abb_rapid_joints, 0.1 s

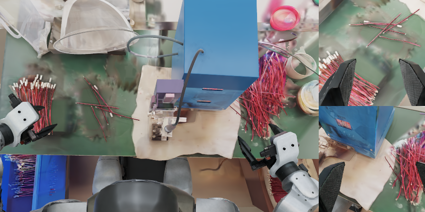R joints 26 -39 -70 -46 32 70 68, 163 -278 183, 74 31 -60, 35 -93 -5, 82. L joints 14 64 38 -28 -22 46 -76, 207 236 144, 39 -53 -75, -80 -60 1, 50. Camera 148 -2 855, 12 -6 -99, -1 -100 6
T_ROB_R: MoveAbsJ [25.9,-38.8,-70.0,-45.7,31.6,70.2,67.8], vmax, fine, tool0;
T_ROB_R: g_MoveTo 82.2;
T_ROB_L: MoveAbsJ [14.4,64.5,37.9,-27.6,-21.9,45.9,-76.3], vmax, fine, tool0;
T_ROB_L: g_MoveTo 50.1;

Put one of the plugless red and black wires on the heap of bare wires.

T_ROB_L: MoveAbsJ [-5.0,73.9,9.2,-16.8,-19.2,33.0,-77.3], vmax, fine, tool0;
T_ROB_L: g_MoveTo 30.5;
